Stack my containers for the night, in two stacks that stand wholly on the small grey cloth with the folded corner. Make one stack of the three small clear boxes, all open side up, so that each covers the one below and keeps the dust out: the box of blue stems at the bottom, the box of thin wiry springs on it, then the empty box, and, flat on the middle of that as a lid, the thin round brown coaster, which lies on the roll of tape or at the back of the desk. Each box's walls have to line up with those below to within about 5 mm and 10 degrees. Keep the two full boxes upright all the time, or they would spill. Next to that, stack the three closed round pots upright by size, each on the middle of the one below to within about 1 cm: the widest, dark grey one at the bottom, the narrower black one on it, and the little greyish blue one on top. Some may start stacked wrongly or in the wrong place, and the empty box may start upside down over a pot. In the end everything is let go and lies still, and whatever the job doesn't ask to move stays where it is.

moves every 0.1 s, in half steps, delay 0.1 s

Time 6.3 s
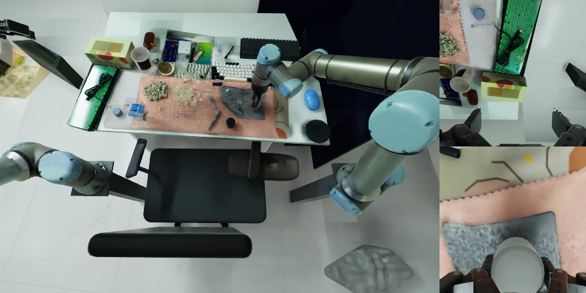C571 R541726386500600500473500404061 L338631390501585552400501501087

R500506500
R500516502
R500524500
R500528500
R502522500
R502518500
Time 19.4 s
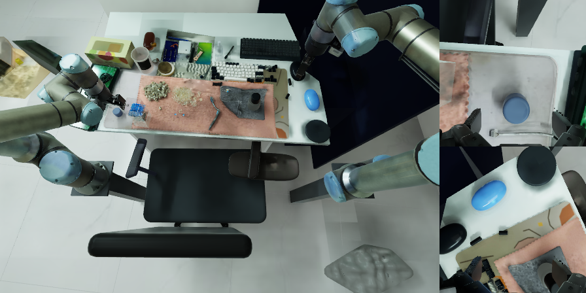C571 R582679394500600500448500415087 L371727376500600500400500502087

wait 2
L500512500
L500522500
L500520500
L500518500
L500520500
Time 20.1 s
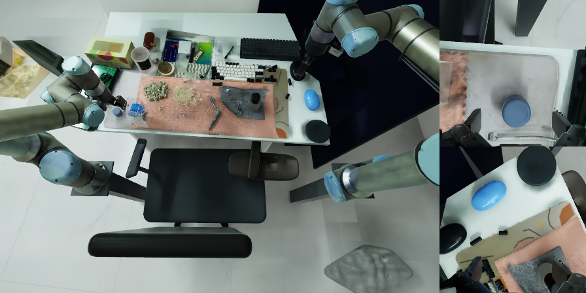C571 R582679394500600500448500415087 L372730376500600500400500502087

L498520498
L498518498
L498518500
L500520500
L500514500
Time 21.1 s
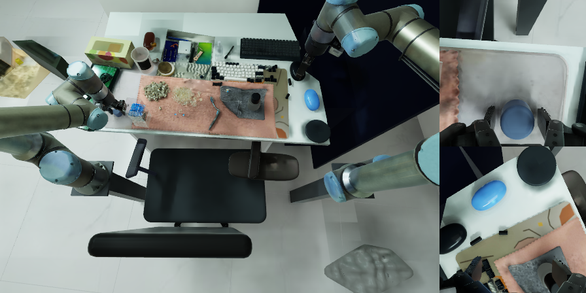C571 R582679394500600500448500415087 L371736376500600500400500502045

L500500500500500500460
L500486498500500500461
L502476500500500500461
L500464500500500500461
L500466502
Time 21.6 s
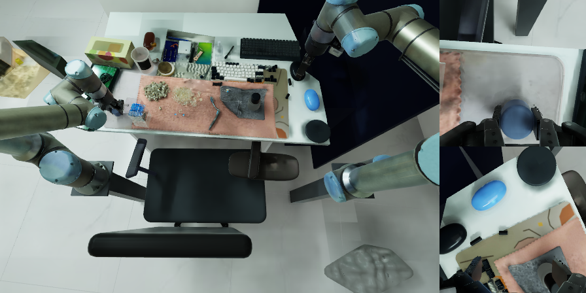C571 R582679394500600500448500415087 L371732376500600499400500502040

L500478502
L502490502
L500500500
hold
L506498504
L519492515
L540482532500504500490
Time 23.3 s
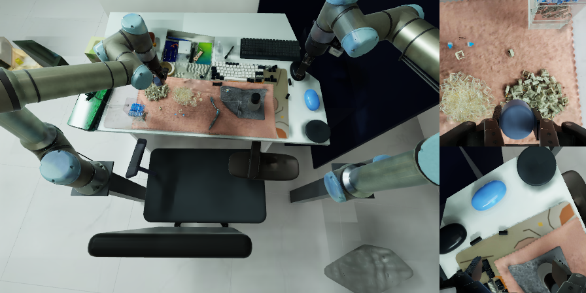C571 R582679394500600500448500415087 L435710407500600500402500521040

L719470525500518500490
L720476507500518500490
L717482491500518500490
L709488477500518502490
L698494464500516502490
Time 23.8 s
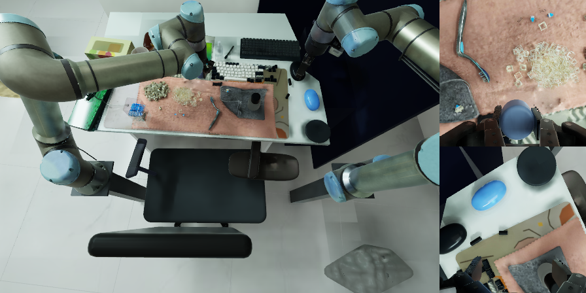C571 R582679394500600500448500415087 L486704408500600500406500535040

L685498453500516500490
L669504445500514500490
L653506440500514500490
L635510437500512500490
L613510440500512500490
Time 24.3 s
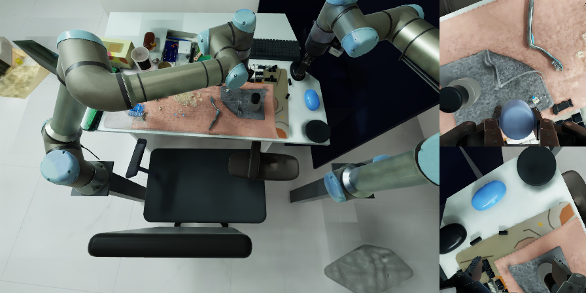C571 R582679394500600500448500415087 L524704396500600500411500546040

L593512443500510500490
L573510452500508500490
L552508463
L531506478500504500490
L514504491
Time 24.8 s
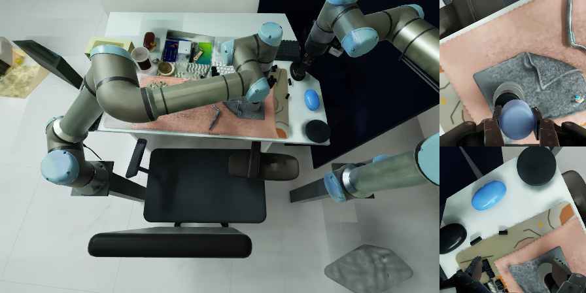C571 R582679394500600500448500415087 L540706386500600500414500551040

L504502498
hold
hold
hold
L504510498
L506518498
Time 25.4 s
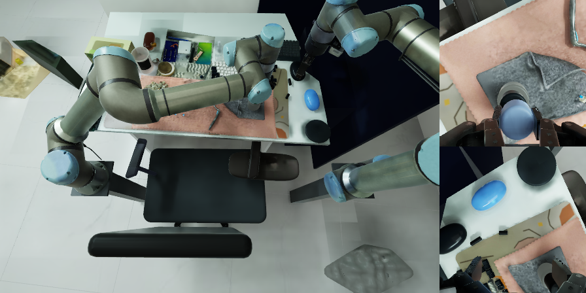C571 R582679394500600500448500415087 L541706386500600500414500551040

L508526498
L506526498
L502518498
L500512500
L500510500
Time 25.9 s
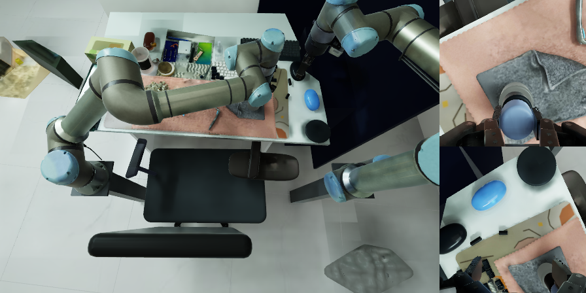C571 R582679394500600500448500415087 L542710386500600500414500552040

L500510500500500500518
L500508500500500502518
L500504500500500502518
L500502500500500500511
L500488500
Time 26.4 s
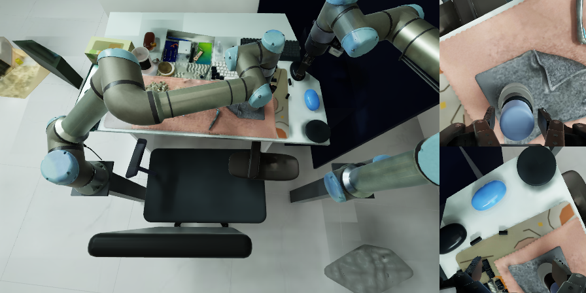C571 R582679394500600500448500415087 L542711386500600500414500552057

L500476500
L500464500
L500464500
L500464500500500500531
L502464500500500500531
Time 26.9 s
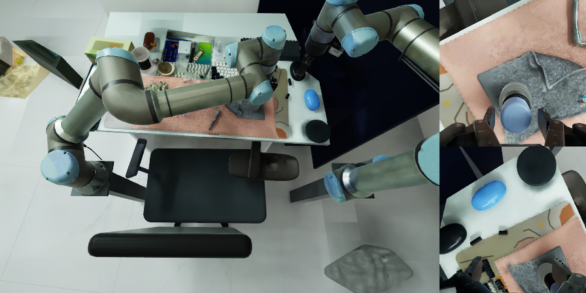C571 R582679394500600500448500415087 L542706386500600500414500552058

L502476500500500500529
L500492500500500500517
L500502500500500500505
hold
hold
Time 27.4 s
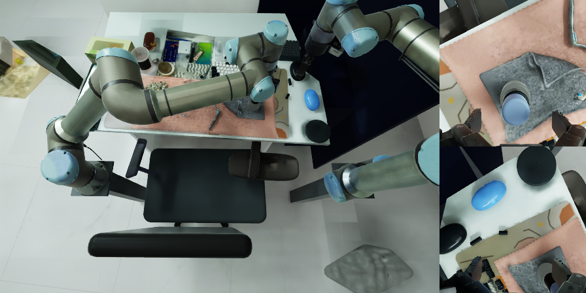C571 R582679394500600500448500415087 L542703386500600500414500552087

hold
L496498502
L484488503500498500500
L464474508500496500500
L441456513500492500500
L421446516500492500500
L403438515500490500500
L383436514500490498500
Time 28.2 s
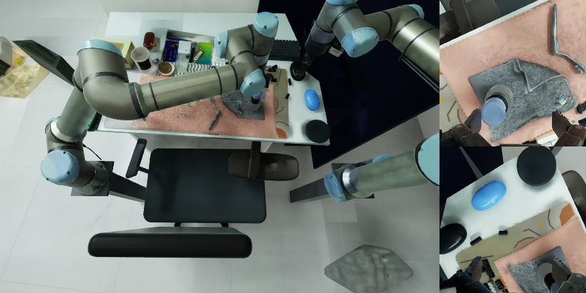C571 R582679394500600500448500415087 L528694388499600500412499547087

L365436509500488498500
L348438504500488498500
L332444497500486500500
L320454491500486500500
L311464482500484500500
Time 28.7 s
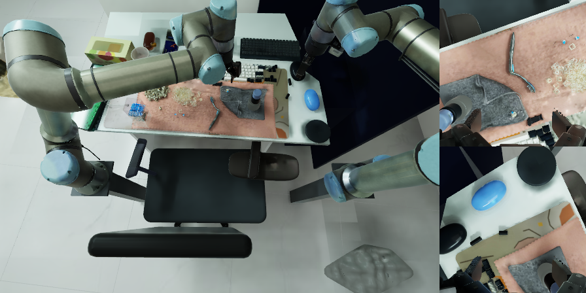C571 R582679394500600500448500415087 L492682388499600500408499538087

L307476474500484498500
L303490466500484498500
L306506460500486500500
L312518454500486500500
L322528453500488500500
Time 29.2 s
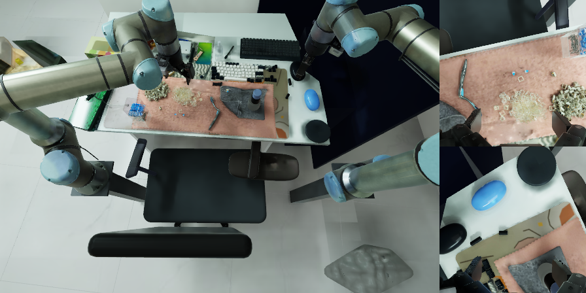C571 R582679394500600500448500415087 L447681380499600500404499527087

L336536452500488498500
L352542452500488500500
L370544453500488500500
L390542458500490500500
L412538465502494500500
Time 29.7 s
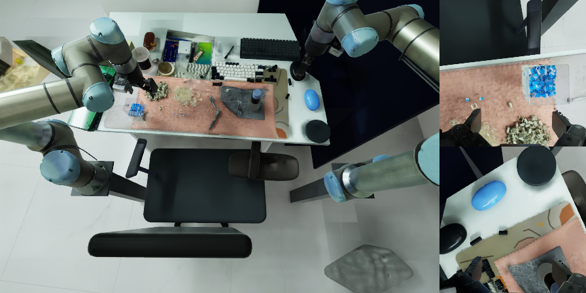C571 R582679394500600500448500415087 L414690369500600500402500519087

L435530475500496500500
L461518486
L484508493
L496502498
hold
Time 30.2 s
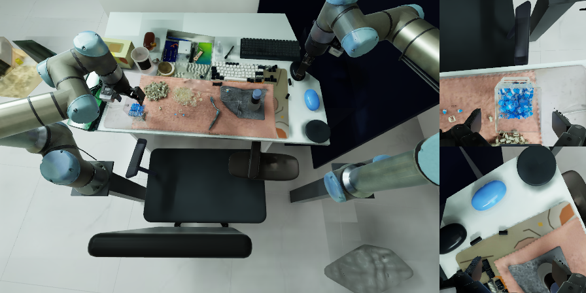C571 R582679394500600500448500415087 L406694366499600500401500517087

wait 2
L498510498500498500500
L496520496500496500500
L496526496
L498526496500496500500
L498526498
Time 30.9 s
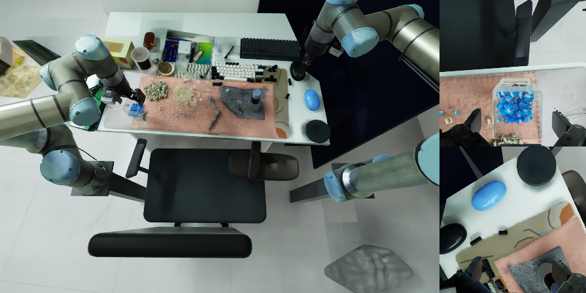C571 R582679394500600500448500415087 L405698365500600500401500515087

L500526500
L500518500
L500516500
L498516500
L500518500
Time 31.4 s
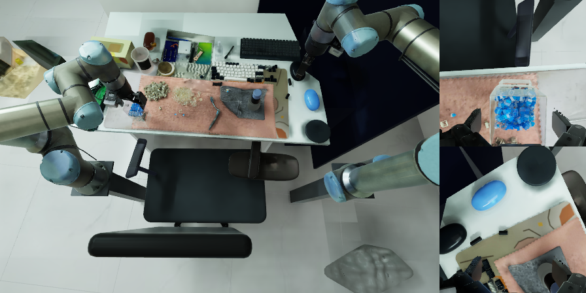C571 R582679394500600500448500415087 L405703365500600500401500514087

L500514500500500500460
L500512500500500500460
L500508500500500500460
L500504500500500500460
L500502498500500500460
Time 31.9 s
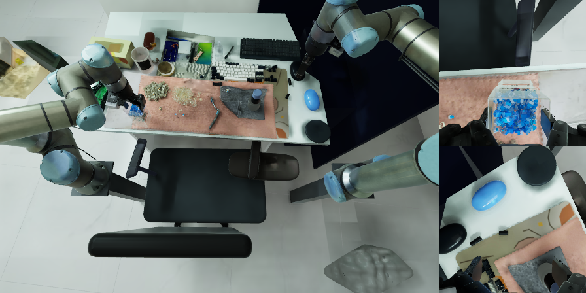C571 R582679394500600500448500415087 L405705365500600500401500514063

L500500498500500500460
L500488498500500500460
L498478500
L500468500
L502466500
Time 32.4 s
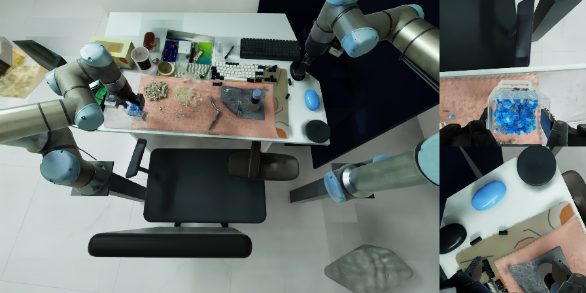C571 R582679394500600500448500415087 L405702365500600500401500514063

L502476500
L502490500
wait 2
L508496504
L527488513
L561478529
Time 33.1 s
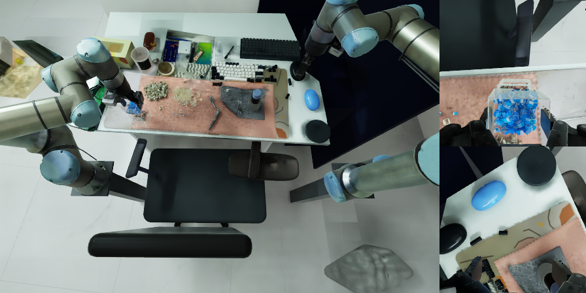C571 R582679394500600500448500415087 L406699366500600500401500514063

L594470543
L623468554500502500490
L649472564
L671482569
L690496574500502500490
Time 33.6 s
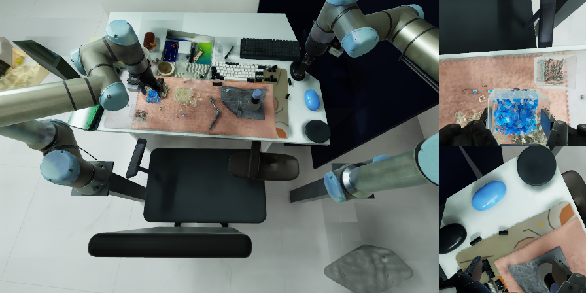C571 R582679394500600500448500415087 L435693379500600500401500515063

L703512573
L709532571500504500490
L707552563
L701570556
L690584546500502502490
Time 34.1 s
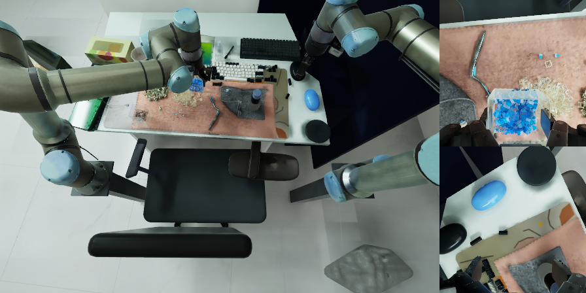C571 R582679394500600500448500415087 L482700394500600500401500517063

L672592537
L651594528
L627590521500502500490
L601582513
L572564506
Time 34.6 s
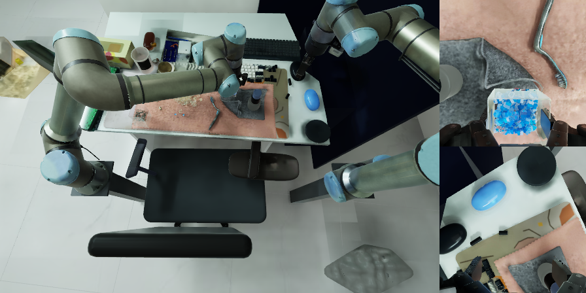C571 R582679394500600500448500415087 L516721401500600500402500519063

L544540502
L520516501
L506504500
hold
hold
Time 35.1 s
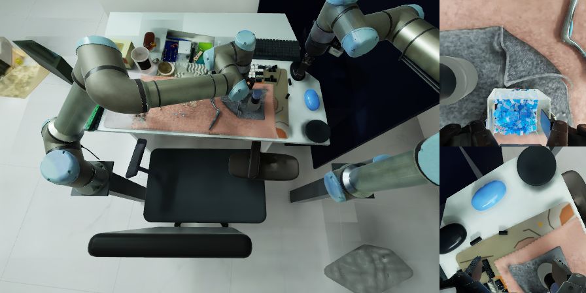C571 R582679394500600500448500415087 L522726401500600500402500519063

hold
L502510498
L502518498500496500490
L504526498
L502526500500494500490
L502520500
L500514500
L500508500500500500517
